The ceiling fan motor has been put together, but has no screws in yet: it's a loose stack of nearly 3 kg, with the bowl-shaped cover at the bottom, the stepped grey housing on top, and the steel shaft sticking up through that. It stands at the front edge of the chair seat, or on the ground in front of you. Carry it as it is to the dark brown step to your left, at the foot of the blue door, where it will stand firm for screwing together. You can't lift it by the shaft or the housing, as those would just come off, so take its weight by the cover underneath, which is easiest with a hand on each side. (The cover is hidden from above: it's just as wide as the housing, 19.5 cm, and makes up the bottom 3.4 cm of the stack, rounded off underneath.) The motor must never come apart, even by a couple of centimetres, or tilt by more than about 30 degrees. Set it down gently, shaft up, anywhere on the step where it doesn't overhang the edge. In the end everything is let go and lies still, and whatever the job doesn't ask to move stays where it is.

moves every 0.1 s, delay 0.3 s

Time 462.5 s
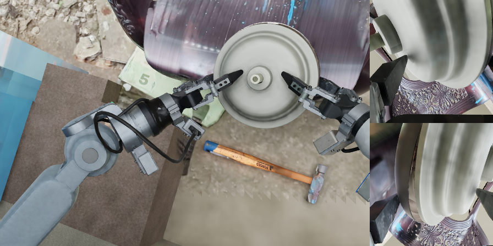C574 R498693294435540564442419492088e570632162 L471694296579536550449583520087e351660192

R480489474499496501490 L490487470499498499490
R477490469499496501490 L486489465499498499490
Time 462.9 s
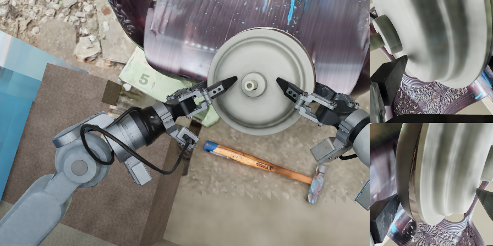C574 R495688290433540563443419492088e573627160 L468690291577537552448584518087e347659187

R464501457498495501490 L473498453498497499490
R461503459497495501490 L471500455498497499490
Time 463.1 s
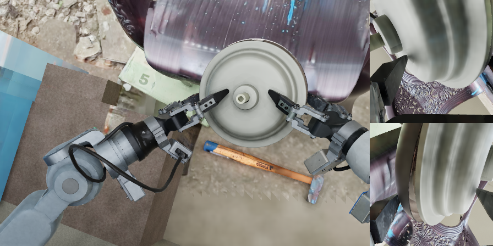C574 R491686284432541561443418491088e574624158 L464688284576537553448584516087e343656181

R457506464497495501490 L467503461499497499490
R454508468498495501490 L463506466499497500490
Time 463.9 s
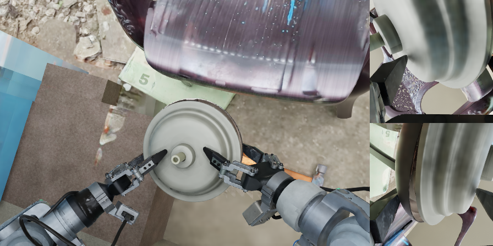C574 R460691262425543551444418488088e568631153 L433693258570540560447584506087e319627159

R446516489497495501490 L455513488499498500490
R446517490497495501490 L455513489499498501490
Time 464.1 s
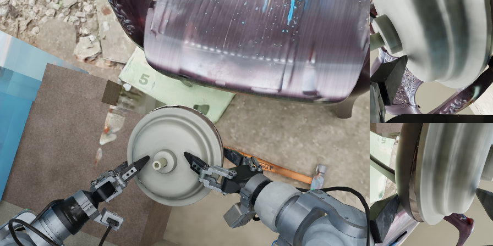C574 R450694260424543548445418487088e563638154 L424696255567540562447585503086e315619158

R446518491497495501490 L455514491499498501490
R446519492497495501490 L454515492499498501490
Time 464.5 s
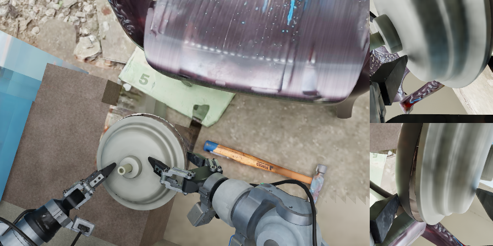C574 R431700258421544543446417485088e551652158 L405701252564541565447585498086e310606159

R450529492497495501490e469520523 L458524493498498500490
R451532492497495500490e469517524 L459527494498498500490
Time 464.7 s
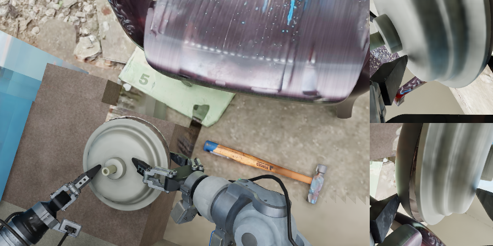C574 R421703258420544540447417485088e544657161 L395705251562542567447585495086e309603160

R454535493497495500490 L462531495499498501490
R456538493497495500490 L465534496499498501490
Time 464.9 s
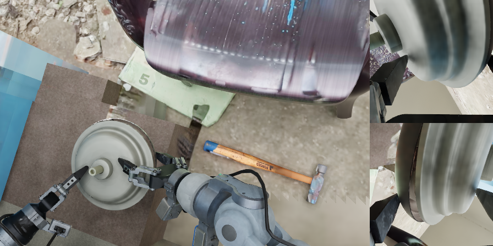C574 R412708258418544537447416484088e538662165 L386709250559543568447585493086e309602160

R461543492497495500490 L469538496
R464546492498496500490 L472541496500500501490
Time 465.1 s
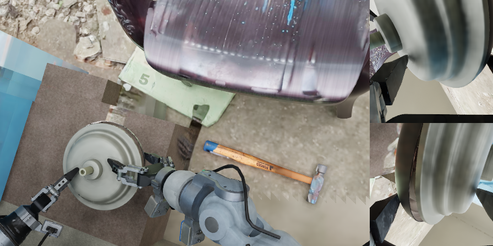C574 R403714258417545534448416484088e532665170 L378715249558544569448585490085e310604158

R471546492 L478541497
R476544491e478505519 L482540497
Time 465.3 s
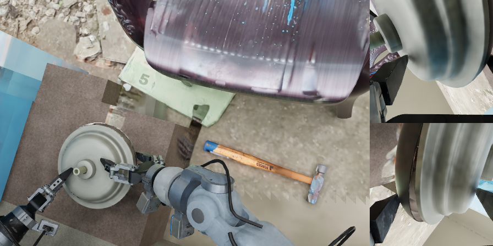C574 R396721258416545531449416483088e526667174 L371722248556545570448584488085e312609156

R481541491e482503519 L488537497
R484539492 L490534498
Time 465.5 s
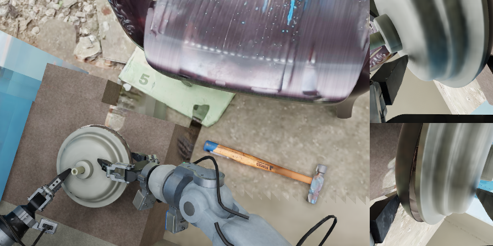C574 R390729258416545530449416483088e521669178 L365731248555545571447584487085e316617154

R487534492 L494530498
R489531492 L496526498
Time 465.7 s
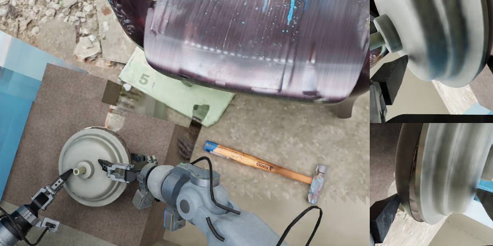C574 R387738257416545530449415483088e517670181 L362739248555545571447584487085e319624154

R491525492 L498521498
R492521492e491500513 L498517498
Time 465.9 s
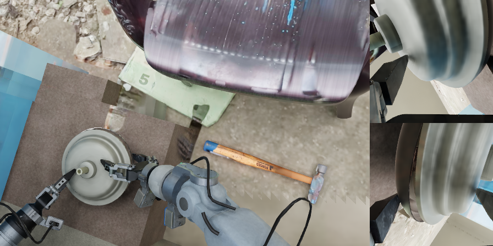C574 R385744257416545529449415483088e514670184 L361745248555545571447584487085e322630155

R493517493e494499514 L499513499
R493514493 L500511498
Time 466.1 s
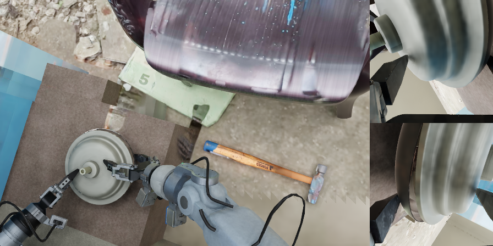C574 R385749257415545529450415483088e511670185 L360750247555545570447584487085e325635157

R493511493 L500508498
R493510492 L500506498
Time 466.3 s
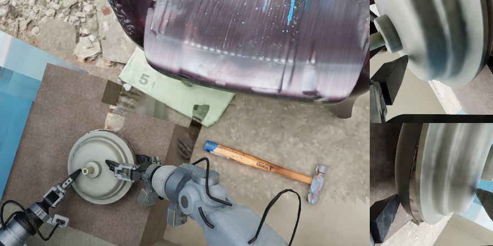C574 R384753257416545530450415484088e510670188 L360754247555545570447584487085e327638158

R493508492 L500504498
R494507492 L500503498
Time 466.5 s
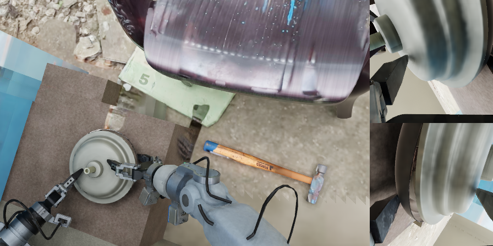C574 R384755257416545529449415484088e509670189 L360756248555545570447584487085e328640159

R494505492e498499507 L500501498
R494504491e499499506 L501501498
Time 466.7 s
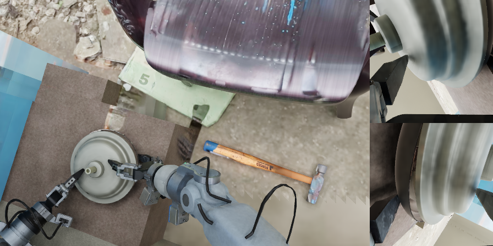C574 R384756257416545529450415484088e508670190 L359757248555545570447584487085e329641159

R494504490 L501501497
R495504490 L501501497
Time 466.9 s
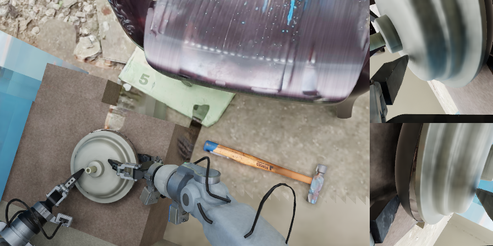C574 R384757258415544530450415484088e508670190 L359758248555545571447584488085e329641160

R495504490 L501501497
R495504490 L501501497
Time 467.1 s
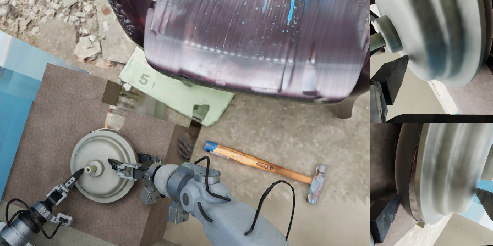C574 R384757258415544530450415484088e509670192 L359758248555545571447584488084e329642160

R495504490 L501501497
R495504490 L501501497
R495504490 L502501497
R495504490 L501501497
R495504490 L501501497
R495504490 L501501497
R495504490 L501501497
R499503495 L499501497
R503503500 L497502498
R506502499500498499514 L496500496499501500514
R507501497500499499509 L493499494499501501513
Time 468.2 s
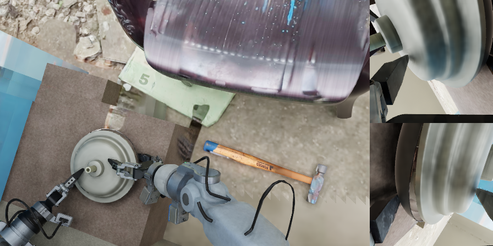C574 R384757258415544530450415484088e509670192 L359758248555545571447584488084e330642160

R510500495500499499513 L486498491499501501517
R514502494499500499506e515497502 L478501488499500502508
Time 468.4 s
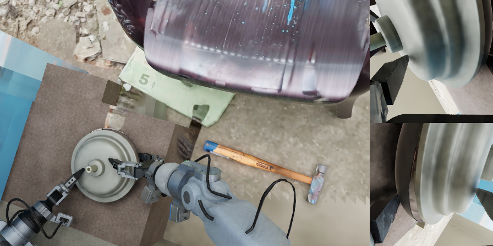C574 R385757258415544529450415483088e509670193 L360757248556544570448585488084e330642160

R517504493e518496502 L474503484498499503500
R520509491500499496500 L473506481497499504500
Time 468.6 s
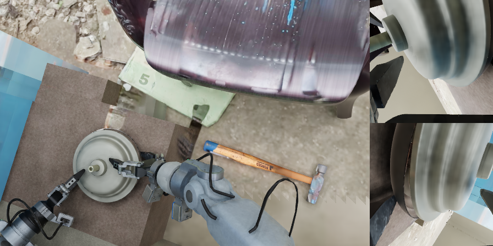C574 R386755259415544529451415483097e511669193 L361756248557542570449586490096e329642160

R523512490499499495500 L475504480496500504500
R522510490498499495500 L477501482496500503500
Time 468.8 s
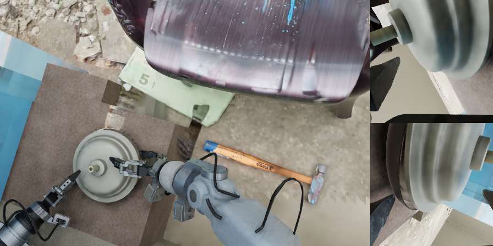C574 R388752260414541529453413483101e514669193 L359754248558540571450586491101e329641160

R517504488498499496500 L480495484497500503500
R516499490498500496500 L483491484497500503500
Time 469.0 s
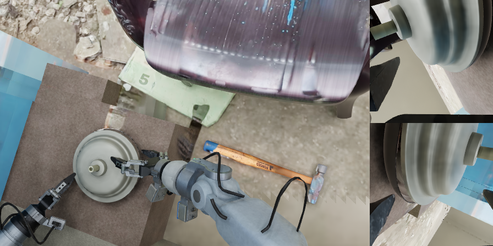C574 R390750260414541530453414482101e517668194 L356753246557541571450586491101e328640159

R513498490498500495500 L486489486497500503500
R510497490498500495500 L488489488496500503500
